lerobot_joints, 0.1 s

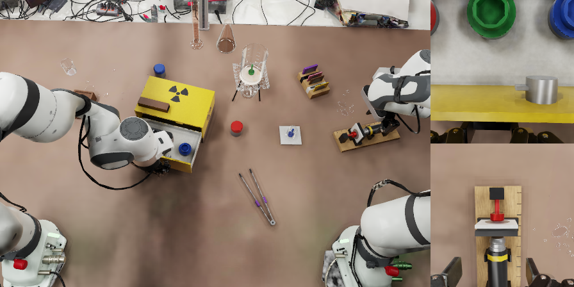R joints 5 -3 -16 -151 1 148 -119, 420 -611 126, 0 0 -100, 97 26 0, 73. L joints -34 10 -21 -151 20 161 -59, 238 168 56, 5 -1 -100, -25 -97 -1, 41. Camera -198 -30 1184, 44 -1 -90, 2 -100 2
{"right_j1.pos": 4.5, "right_j2.pos": -2.6, "right_j3.pos": -16.2, "right_j4.pos": -150.6, "right_j5.pos": 1.1, "right_j6.pos": 148.0, "right_j7.pos": -118.9, "right_grip.pos": 83, "left_j1.pos": -34.2, "left_j2.pos": 9.9, "left_j3.pos": -20.7, "left_j4.pos": -151.1, "left_j5.pos": 20.2, "left_j6.pos": 161.2, "left_j7.pos": -59.1, "left_grip.pos": 47}

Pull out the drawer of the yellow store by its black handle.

{"right_j1.pos": 5.5, "right_j2.pos": 0.2, "right_j3.pos": -15.0, "right_j4.pos": -152.0, "right_j5.pos": 3.0, "right_j6.pos": 152.0, "right_j7.pos": -118.4, "right_grip.pos": 83, "left_j1.pos": -34.3, "left_j2.pos": 9.6, "left_j3.pos": -20.9, "left_j4.pos": -151.6, "left_j5.pos": 20.2, "left_j6.pos": 161.4, "left_j7.pos": -59.3, "left_grip.pos": 73}
